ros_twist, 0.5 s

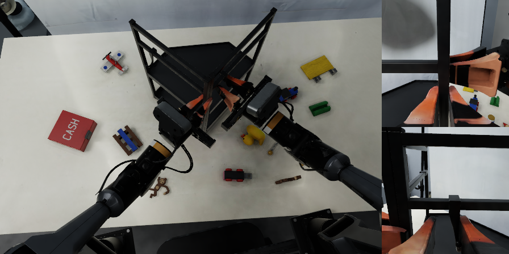R 362 -39 297, 73 69 -1, 69 -73 0, 27. L 329 8 284, 70 -72 0, -72 -70 0, 10. Camera 73 59 874, 31 -2 -95, -8 -100 -1

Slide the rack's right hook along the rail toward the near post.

right_twist: {linear: {x: 0.000, y: -0.001, z: -0.001}, angular: {x: 0.00, y: 0.00, z: 0.00}}
right_gripper: {position: 0.026}
left_twist: {linear: {x: 0.000, y: 0.000, z: 0.000}, angular: {x: 0.00, y: 0.00, z: 0.00}}
left_gripper: {position: 0.002}
